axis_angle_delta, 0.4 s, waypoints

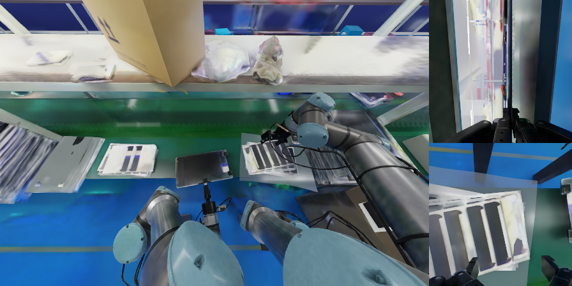R 419 -303 172, 0 21 -98, 0 98 21, 87. L 244 55 43, 99 17 0, 0 0 -100, 7. Camera 107 7 767, 47 -1 -88, -1 -100 1

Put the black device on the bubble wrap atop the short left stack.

right position: 0.0 0.0 0.0; gripper: 8.8
left position: 6.0 5.8 7.2; rotation: -0.09 0.18 0.98 10.1; gripper: 0.0
